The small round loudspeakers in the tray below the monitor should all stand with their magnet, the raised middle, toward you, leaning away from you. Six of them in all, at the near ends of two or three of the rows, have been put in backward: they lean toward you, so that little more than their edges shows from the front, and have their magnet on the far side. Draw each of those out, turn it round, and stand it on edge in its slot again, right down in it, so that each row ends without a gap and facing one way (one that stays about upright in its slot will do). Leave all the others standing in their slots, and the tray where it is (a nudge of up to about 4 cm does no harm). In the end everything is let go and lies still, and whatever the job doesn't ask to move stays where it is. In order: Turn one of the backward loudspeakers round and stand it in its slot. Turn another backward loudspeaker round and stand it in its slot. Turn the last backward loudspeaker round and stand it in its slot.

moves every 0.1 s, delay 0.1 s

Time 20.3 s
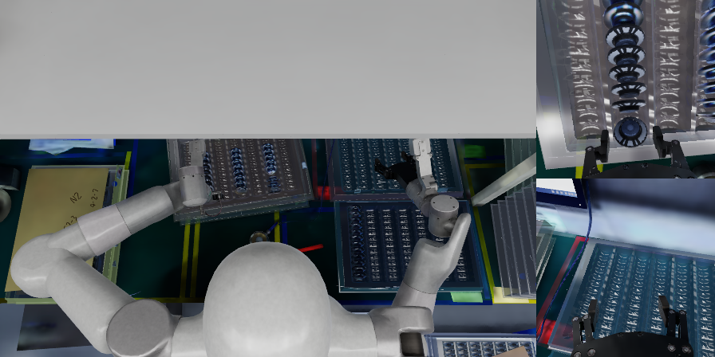C570 R586764362478557579596500528071e580758241 L457790339498599516599500517052e395709284

L500502502500499500472
L500502500500500500482
L500501500500500501486
L500501500500500500487
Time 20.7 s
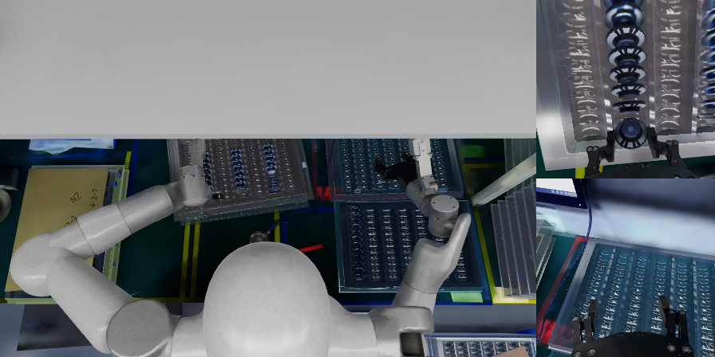C570 R586764362478557579596500528071e580758241 L457790339498599516599499517039e395709285

L500502500500500500487
L500496500
L500490500501500500490
L499483502502500500490
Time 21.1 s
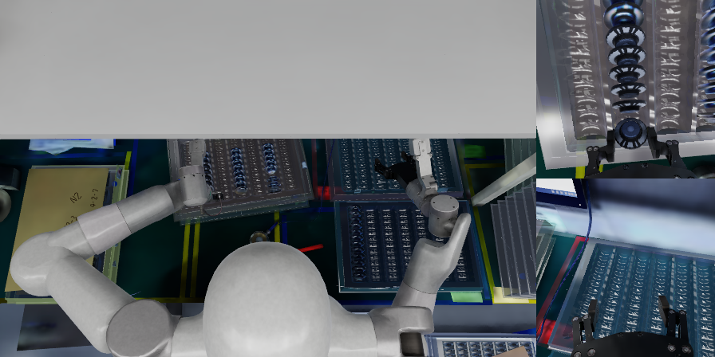C570 R586764362478557579596500528071e580758241 L457789339498599516599500517039e394708284

L499480503503500501490
L499481504504500501490
L500482504503500500490e497486501
L499489503501516503490e498484503
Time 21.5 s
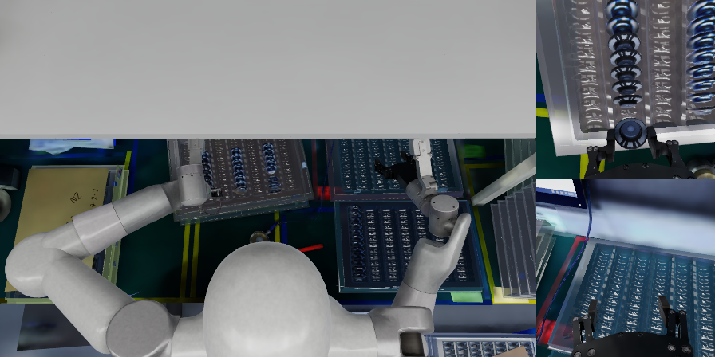C570 R586764362478557579596500528071e580758241 L457782339497598520599500516039e394706284

L499496503500533507490
L498500501500544510490
L499499501499550511490
L500499500498552511490
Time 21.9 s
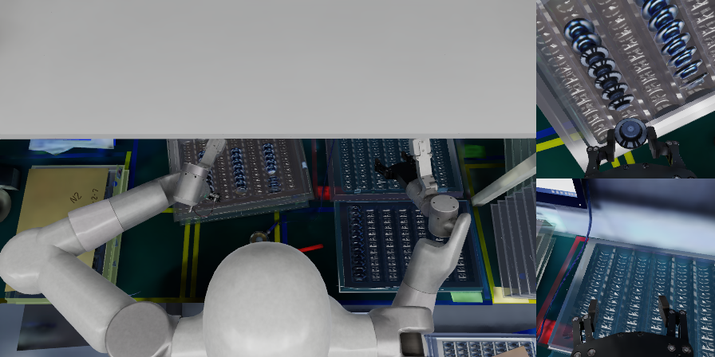C570 R586764362478557579596500528071e580758241 L457780340497598521588513454039e393700286

L500500501498552511490e506464513
L500501498498552511490e511440519
L495498500499563515490e520419523
L491498497497574519490e527414522
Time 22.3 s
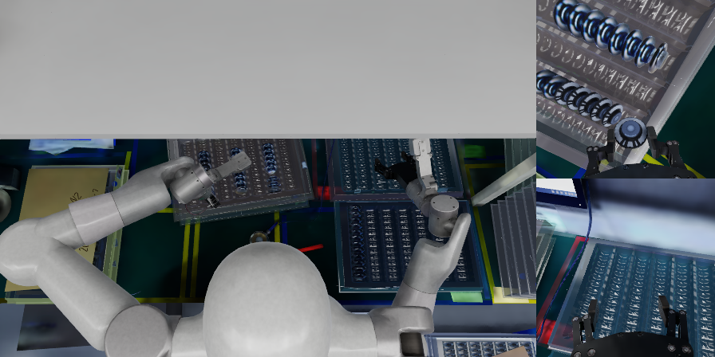C570 R586764362478557579596500528071e580758241 L460781341501597523557518420039e395693289

L484498494496585524490e530418518
L475499490496592530490e530428513
L467500487496596534490e526441509
L463500487497596535490e521456505
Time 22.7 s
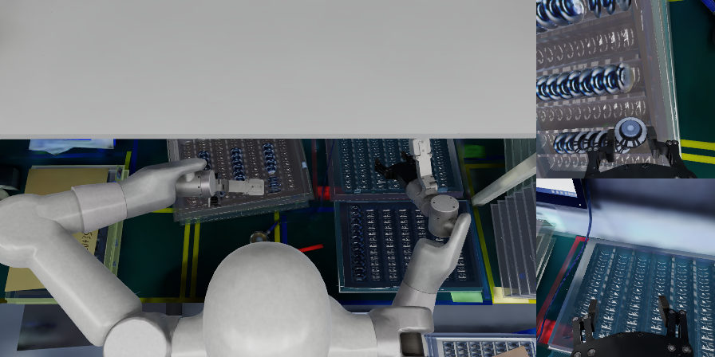C570 R586764362478557579596500528071e580758241 L466780343508596525492526404039e401677294

L463500490499592534490e515470503
L467500495500581530490e509483502
L477500499500567523490
L490500501499533511490
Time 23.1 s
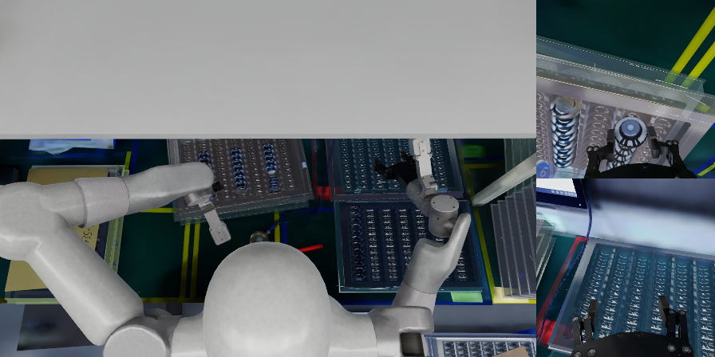C570 R586764362478557579596500528071e580758241 L458780340499598520406506466039e405667296

L497499501500506503490e497505499
Le493508498
hold
hold
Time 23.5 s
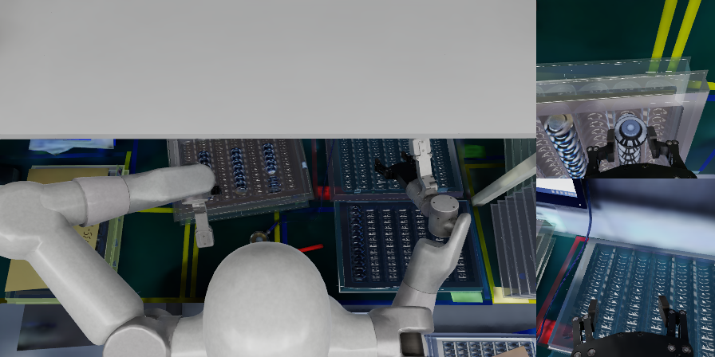C570 R586764362478557579596500528071e581758241 L457780340496598520402500482039e406667296

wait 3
R497500500497496502500 L500502504495501499490
R495501499494492504500 L500505507491501499490
R494500500492489504500 L500509510490500499490e501521508
R492499501491486505500 L500512509490500498490e500527508
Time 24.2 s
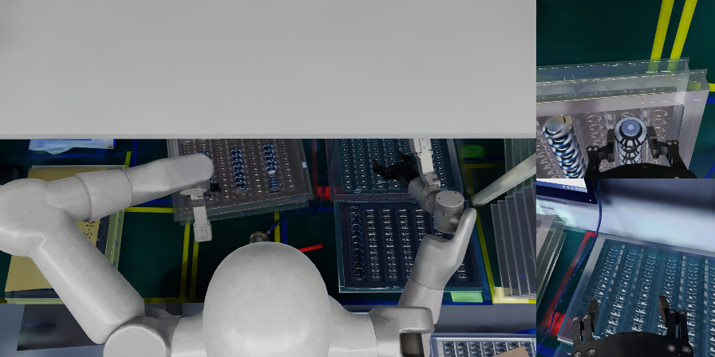C570 R584764362469561573593506535071e586756243 L457782342497599511401499484039e407669298

R492499501490486505495 L500516506489499497490
R493499501489487505495 L500516504489499499490
R490499501489487505495e542471520 L501513502494499500490
R490499501490487505500e540467521 L501510500e497516501
